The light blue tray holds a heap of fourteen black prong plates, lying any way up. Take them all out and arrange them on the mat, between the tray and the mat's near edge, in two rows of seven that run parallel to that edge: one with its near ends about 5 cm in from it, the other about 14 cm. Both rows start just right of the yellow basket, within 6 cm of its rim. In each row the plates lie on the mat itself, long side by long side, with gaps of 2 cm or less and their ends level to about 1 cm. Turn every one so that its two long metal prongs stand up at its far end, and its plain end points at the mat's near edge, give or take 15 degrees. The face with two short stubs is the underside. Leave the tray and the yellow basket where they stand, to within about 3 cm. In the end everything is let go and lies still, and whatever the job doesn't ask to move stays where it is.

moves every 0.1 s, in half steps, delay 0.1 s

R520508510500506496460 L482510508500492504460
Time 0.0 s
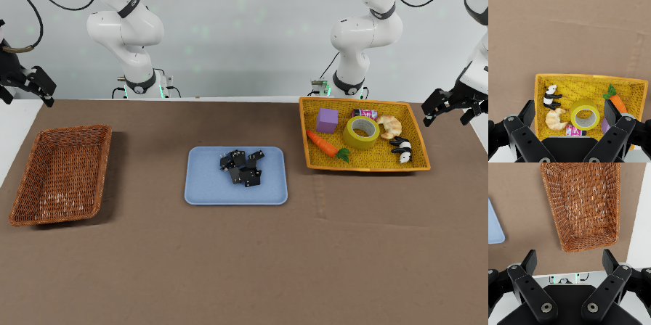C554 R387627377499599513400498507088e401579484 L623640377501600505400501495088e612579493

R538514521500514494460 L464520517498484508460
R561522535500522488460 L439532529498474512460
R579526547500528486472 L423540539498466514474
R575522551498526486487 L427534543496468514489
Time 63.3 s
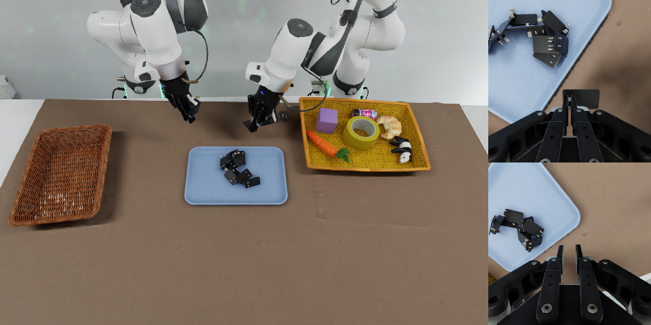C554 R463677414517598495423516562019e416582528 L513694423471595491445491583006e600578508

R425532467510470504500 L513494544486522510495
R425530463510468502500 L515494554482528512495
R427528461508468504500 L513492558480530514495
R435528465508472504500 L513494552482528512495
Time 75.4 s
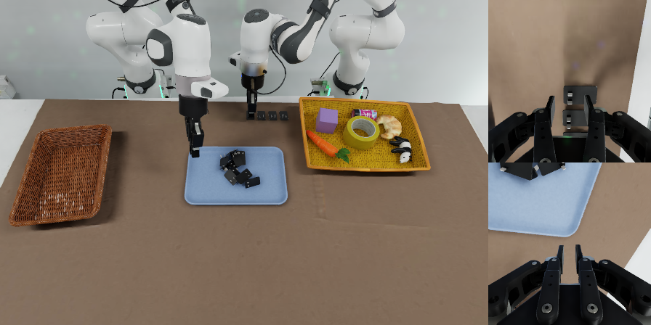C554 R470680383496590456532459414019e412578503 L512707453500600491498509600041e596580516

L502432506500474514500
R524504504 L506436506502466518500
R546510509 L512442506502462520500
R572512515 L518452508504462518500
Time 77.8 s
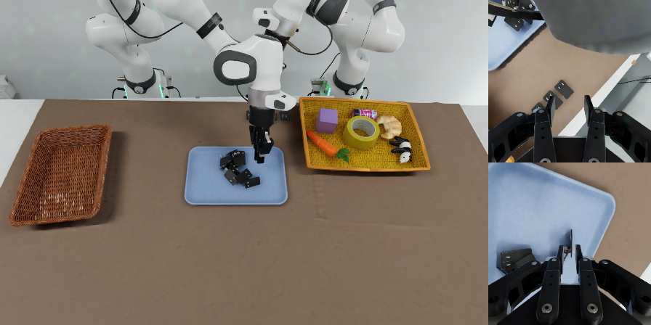C554 R517696390498590456531459415019e424587471 L515673456467594488431485571041e616591551

R500536480 L504506504
R500546478 L502502502
R502550476
R504536484
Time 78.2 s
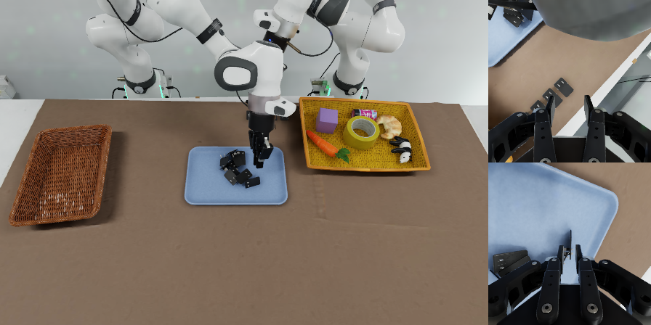C554 R516700388496590456532459415019e425589468 L516674457467594489431484570041e616591551

R506532484
R508526486
R506524486
R506518490
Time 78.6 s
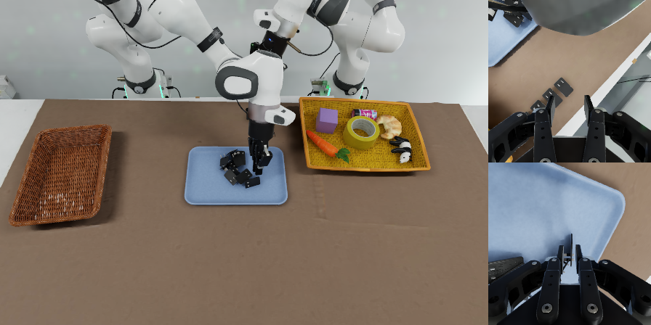C554 R515705386495590456532460414019e427591464 L516674457467594489431484570041e616591551

R506518492
R508516492
R508518492
R508520490
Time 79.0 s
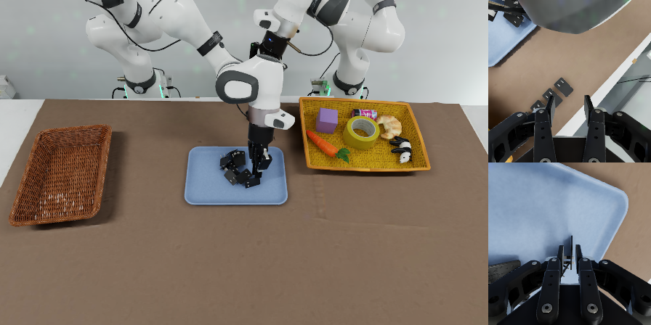C554 R515707385495590456532460414019e427592463 L516674457467594489431484570041e616591551

R508520490
R508516492
R508510496
R508506498
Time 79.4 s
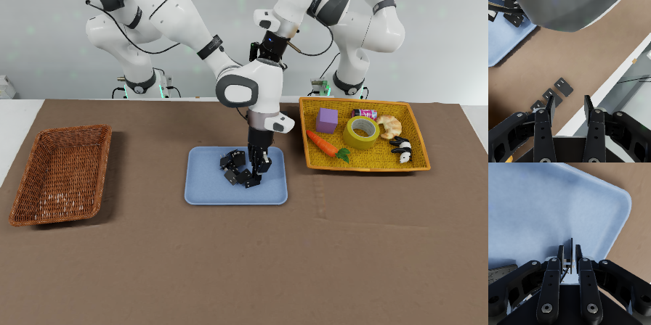C554 R515710383494590456532460414019e428594461 L516674457467594489431484570041e616591551

R508502498
R508502498
R508502498
R506504500
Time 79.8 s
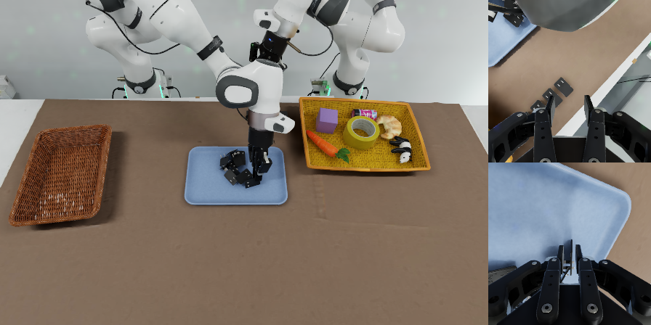C554 R516710383495590456532460414019e428594461 L516674457467594489431484570041e616591551

R504504500
hold
hold
hold
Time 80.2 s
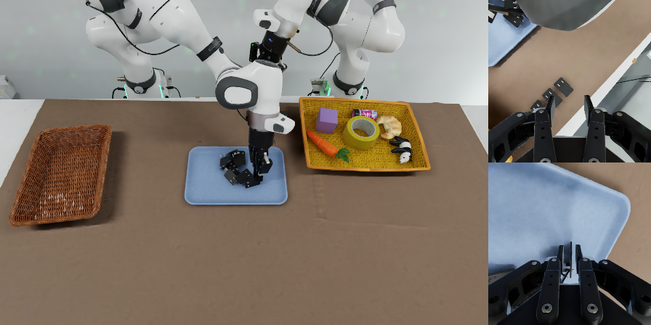C554 R516710383496590456532460414019e428594461 L516674457468594489431484570041e616591551

hold
hold
R500498500500500500481 L498500498502496502500
R500498500500500500481 L496500498504492504500
R500498500500500500482 L494500498504490506500
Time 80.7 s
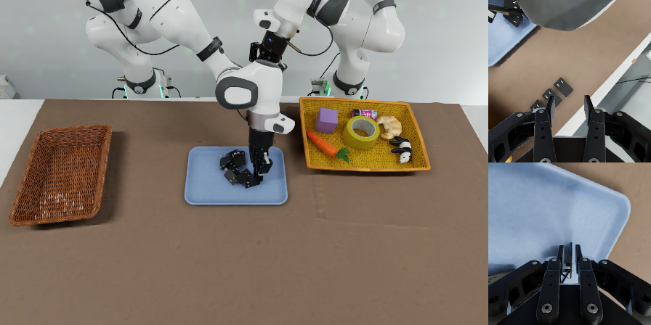C554 R516710383496590456531460414011e428594461 L516674457467594489430483570041e616591551

L494502496504488508500
R498478506 L492502494506484510500
R498456512 L490504492506482510500
R498430518 L490504492506480510500
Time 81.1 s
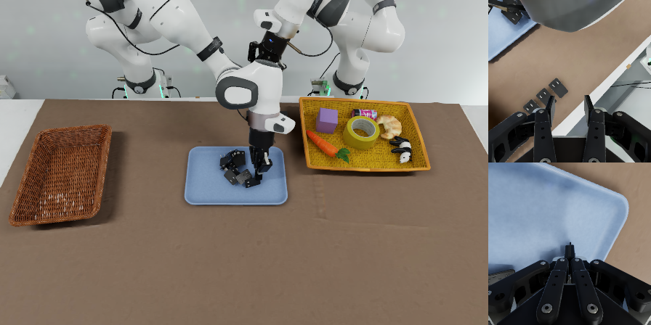C554 R517710383497590456531459414002e428594461 L514674457464593491427478564041e616591551

R496410526 L488504492506478512500
R487406530506508496498 L486506490506478512500
R479410532512516488498 L488506490508478512500
R471418532518524480498 L488506490508478512500
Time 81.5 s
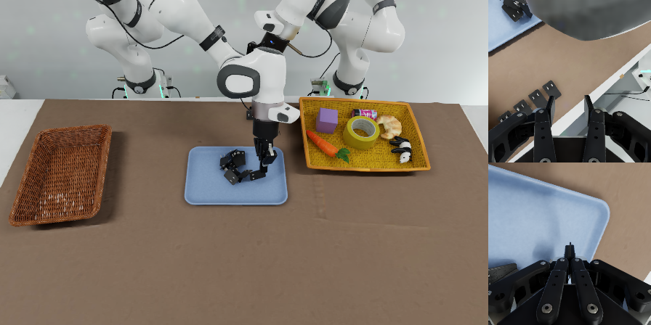C554 R520700385500590457527458413002e426591465 L512674457459591490422471555041e616591551

R467424533524528476498 L488506490508478512500
R465430539526530474498 L486506492508478512500
R467432545526530472498 L486506492510478512500
R465436551526530472498 L484506492510478512500
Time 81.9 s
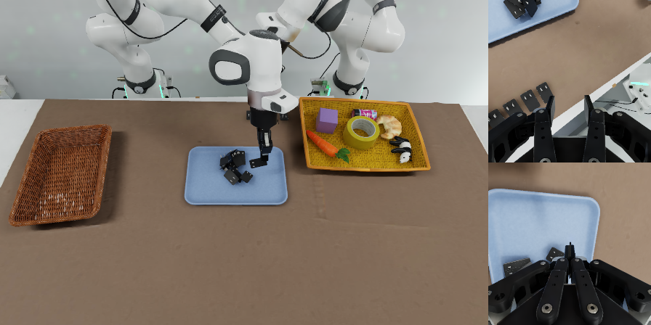C554 R520688387507594468506467406002e423587471 L511674457454588490418463545041e616591552

R463438557526532472498 L484508492512480512500
R459444563526532474498 L484508492512480512500
R455450567526532476498 L484510494512480512500
R449462573528532480498 L482510494514480512500
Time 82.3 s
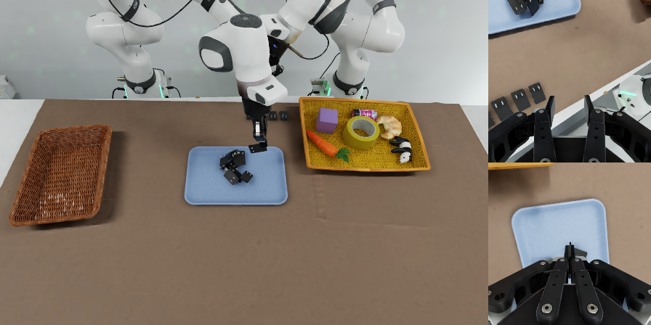C554 R519680392518596479487482403002e420583479 L509673456450586489417456535041e616591552

R443472579530532483498 L480512494514480510500
R439484583532532485498 L480512494514480510500
R437492583532532485498 L478514494516480512500
R435500581534532485498 L478514496516482512500
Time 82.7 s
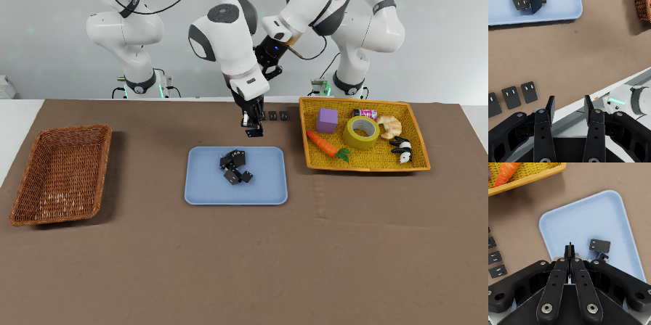C554 R516674401528596492468501405002e418580489 L507673456446583489417449523041e615591552

R437506581536532485498 L478516496516482512500
R439512581536532487498 L478516496516482512500
R443516581538532487498 L478516498518482512500
R447518583538532487498 L478516500518482510500
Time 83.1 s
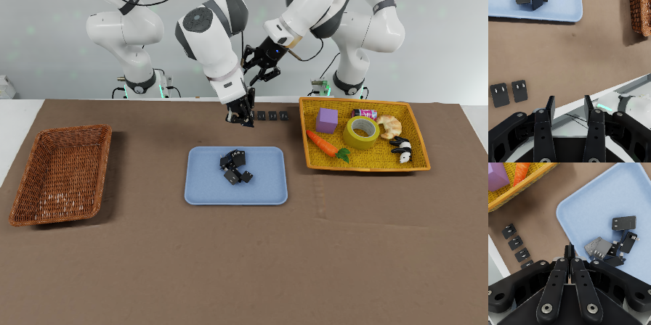C554 R510675410536593504452522415002e416578498 L505673455441580488419442511041e615590550

R451520583540532487498 L478514500518482510500
R453520583542532489498 L476514500518482510500
R455520583542532491498 L476514502518482512500
R457520583544532491498 L476514502518484512500
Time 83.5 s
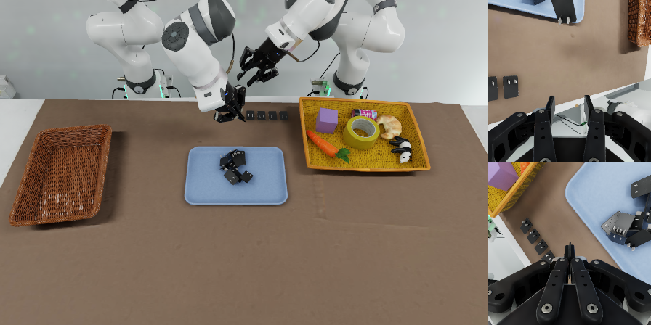C554 R503679420544588519440544433002e414578503 L503674455437577489423436497041e614589548

R459520583544532491498 L476514500520484512500
R461520581546532493498 L476516500520484510500
R463516577544530493498 L478516500520484510500
R473508564532522495498 L480514500514488506500
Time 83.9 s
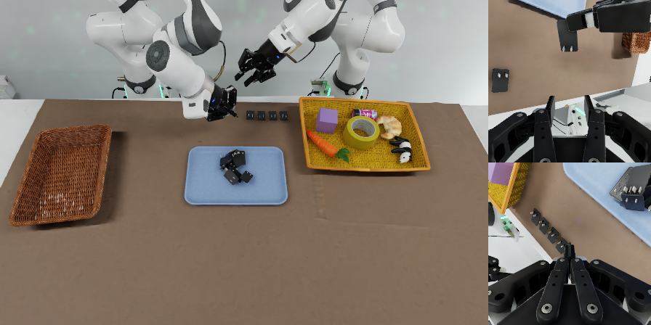C554 R497684429550581531433559456002e413578504 L501674455432573489429432485041e614588547

R477502558528520494498 L480512500512492506500
R481496554526518494498 L482510500510494504500
R481494552526516494498 L482510500510494504500e491486470
R481494548522514494498 L482510500510494504500
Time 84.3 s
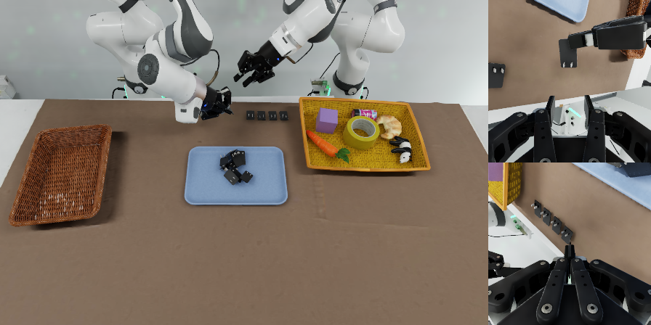C554 R494687435554575539429565472002e412578503 L500675455430571489432430479041e614587545

R487490538516512494498 L482508500508496502500
R489488534512510496498 L484510498506496500500
R491486534512510496498 L484510496506496502500
R491484536514510494498 L482508496508496502500
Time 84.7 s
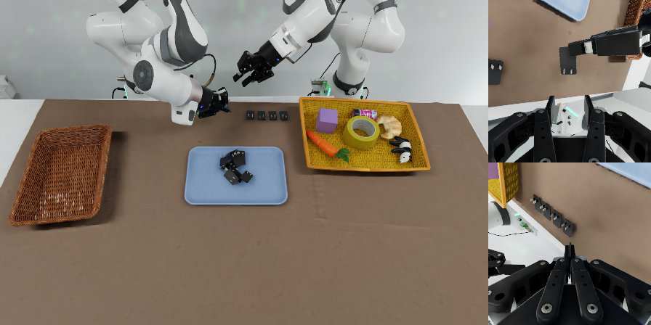C554 R492688439555572543428567480002e412578503 L500675455430570489433429476041e613587545

R489484538514510494498 L482510496508496502500
R487484536514510494498 L482508496508496502500
R491484530510508494498 L484506496506498502500
R494484524506508494498 L486504498
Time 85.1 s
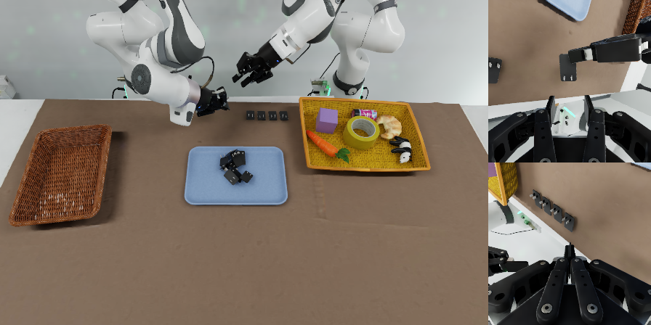C554 R490689441556569546427568487002e412578503 L499675455429570489435429473041e613586544

R498482520502506494498 L488504498
R498482518502506494498 L490504498
R498482518500504494498 L490504498
R498482518500504494498 L492502500
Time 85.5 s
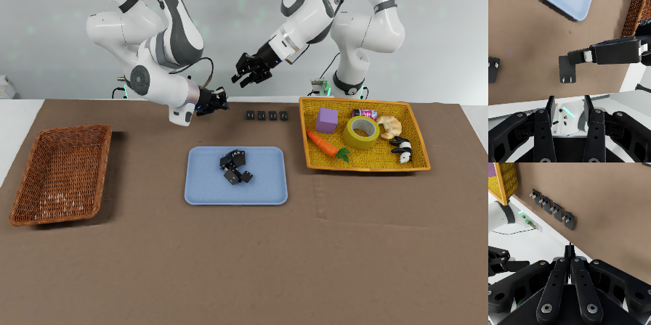C554 R490689442557568546427568489002e412578503 L498675455429569490435429472041e612586543

R496484516 L494502500
R494490510
R494494504
L504498500
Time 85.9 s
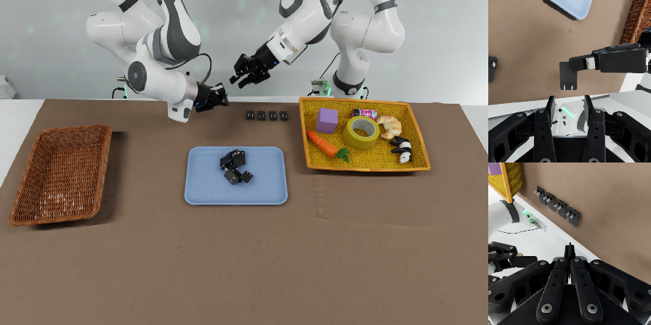C554 R490686444559567545428569491002e411578507 L497676454429570491435430471041e612585540

L504496500
R504504498 L504498500
R504504498 L504498500
R504504498
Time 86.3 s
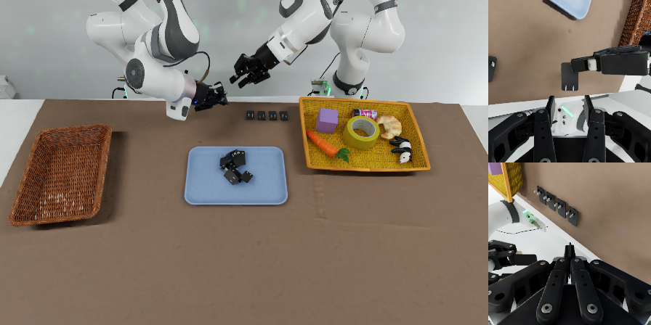C554 R489686444559567544429569490002e411578509 L497676454429569491435429471041e612585540

R504504498
R504504498
R504502496
R504502496
R504502496
R504502496 L502504500498498500500
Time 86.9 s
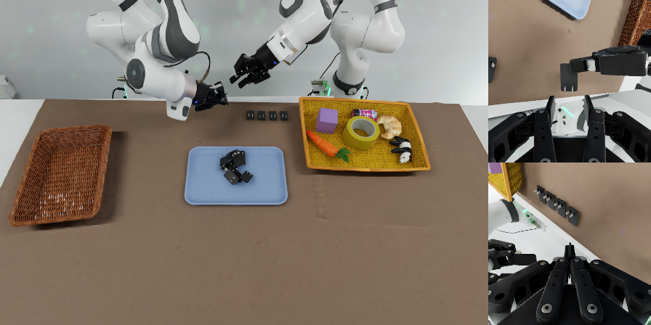C554 R490686444559567545429569490002e411578509 L497676454429569491435429471041e612585540

R504502496 L500510500496498502500
R504500496 L490520498494496502500
R502498494 L480530498494496502500
R502498494 L472538498
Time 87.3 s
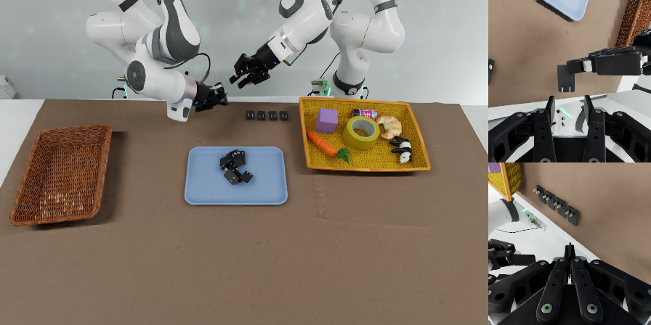C554 R490687445559567545429570490002e412578508 L497676454427568488437428473041e611584540

R502498496 L466540493498498500500
L468532489
L466526485
L466522483
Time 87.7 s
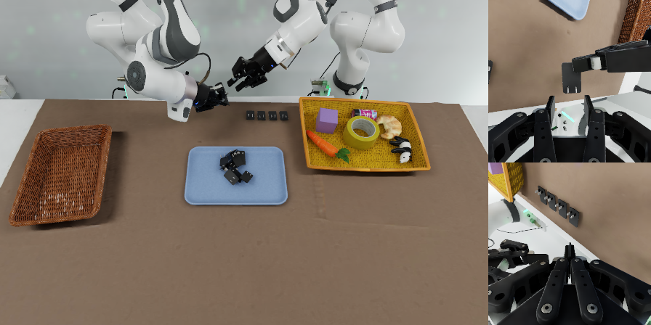C554 R490686444559567545429570490002e412578507 L495680455427567486437427474041e609583537

L468520485
L468518485
L470518487
L470518487
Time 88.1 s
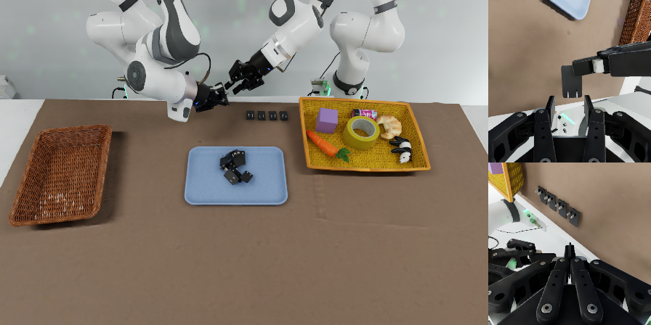C554 R490686444559567545429570490002e412578507 L492683454427567486437427474041e606582533

L472516488
L476512490
L480508490
L482506492
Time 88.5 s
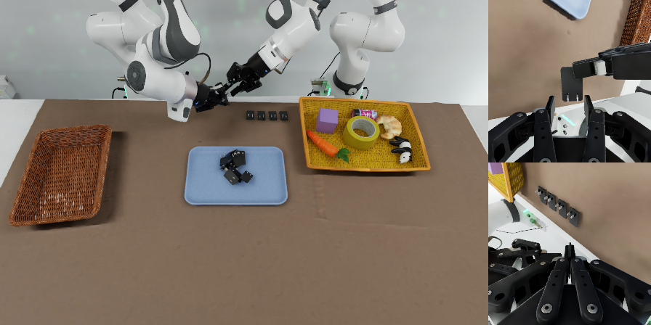C554 R490686444559567545429570490002e412578507 L491684454427567486437427474041e604581530

L484504492
L484504492
L486504492
L490504494
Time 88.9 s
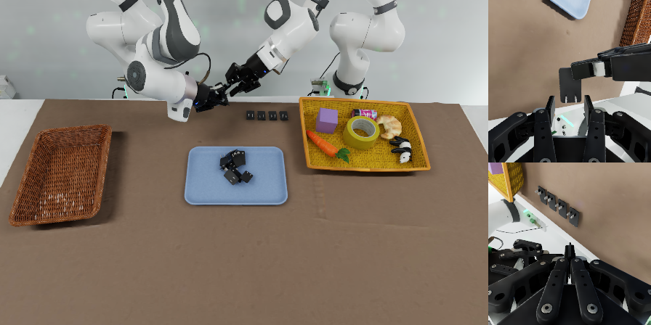C554 R490686444559567545429570490002e412578507 L489684453427567486437427474041e603581529

L494504496
hold
hold
L502498502
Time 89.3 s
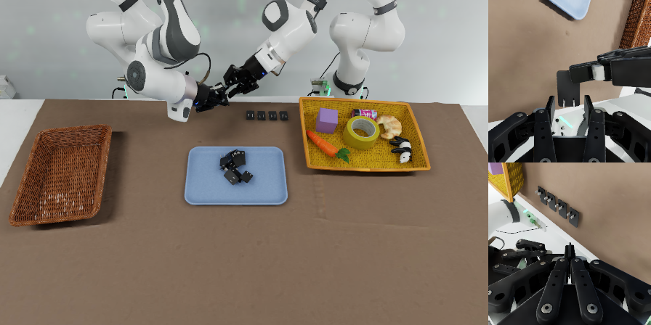C554 R490686444559567545429570490002e412578507 L488685452427567487437427473041e601581526

L504498502
L504498502
L504496502
L504498502
L504498502
L504498502
L504498502
L504498502500500500460
L504498502500500500460
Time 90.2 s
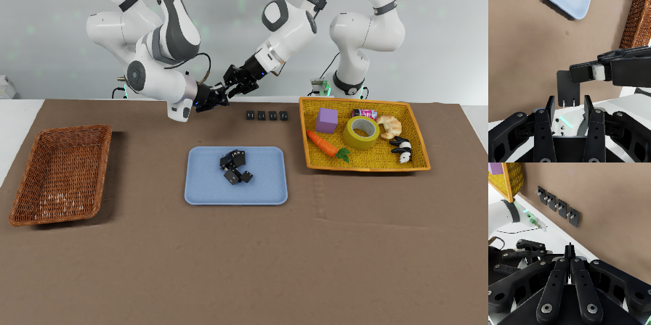C554 R490686444559567545429570490002e412578507 L488685452427567487437427473041e601581526

L504498502500500500461
L504498502500500500476
L502496502500500500486
L502496502500500500486
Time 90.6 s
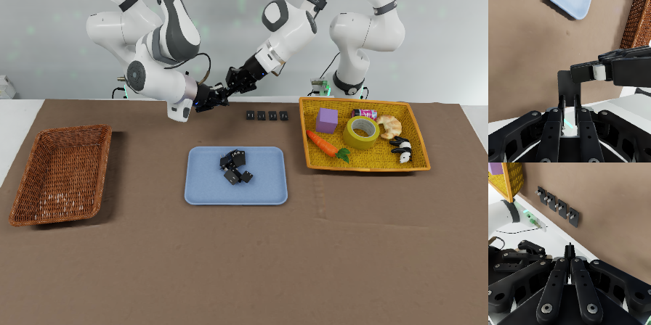C554 R490686444559567545429570490002e412578507 L488685452427568487437427473015e601581526

L502496502500500500486
L502496502
L502496502
L502496502
L502496500
L500496500
R496500498 L500496500
R496500498 L500496498
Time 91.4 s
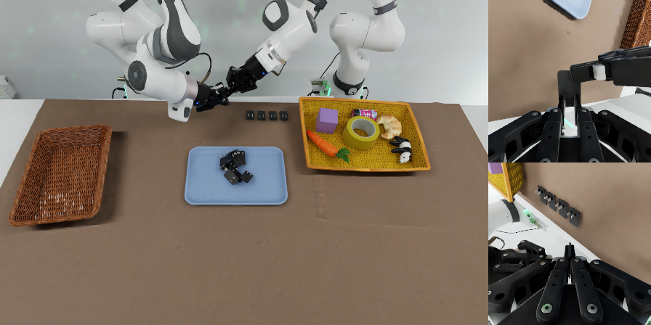C554 R490686444559567545429570490002e412578507 L489685453427568487437427473015e602581527

R496500498 L500496498
R496500498 L500496498
R496500498
R496502498
R496502498
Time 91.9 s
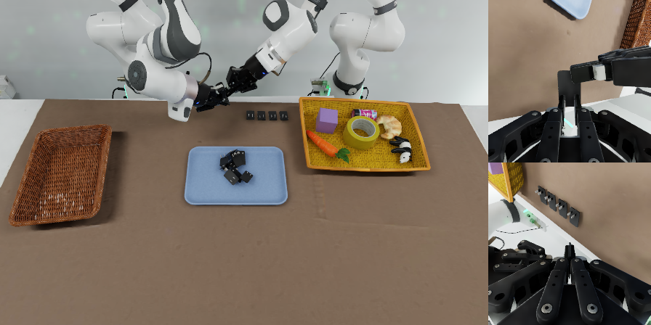C554 R491686444559567545429570490002e412578507 L489685453427568487437427472015e602581527

R496502500
R496502500
R496502500
R496502500
R496502500
R496502500500500500540
R496502500500500500540
